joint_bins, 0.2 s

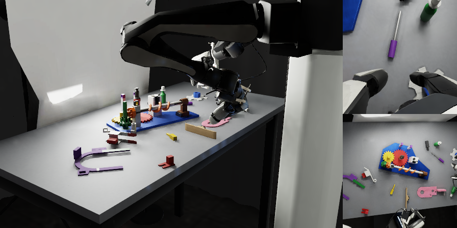R joints -36 -53 65 83 36 -107, 510 -273 84, 15 34 -93, 92 -40 1, 32, tips -12 -101 80, -12 -43 86, -23 -74 14, -41 -74 7, -58 -73 -5. L joints 59 -78 20 133 41 20, 198 16 67, 49 8 -87, 6 -100 -6, 20, tips 13 -95 77, 13 -49 76, 18 -72 14, 35 -73 4, 53 -71 -3. Camera -527 1046 492, 64 -71 -31, -74 -67 0

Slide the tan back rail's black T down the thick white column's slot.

128 128 128 128 128 128 99 128 128 128 128 128 128 128 128 128 128 128 128 128 128 128 128 128 131 129 124 128 70 128 128 128 128 128 128 128 128 128 128 128 128 128 128 128
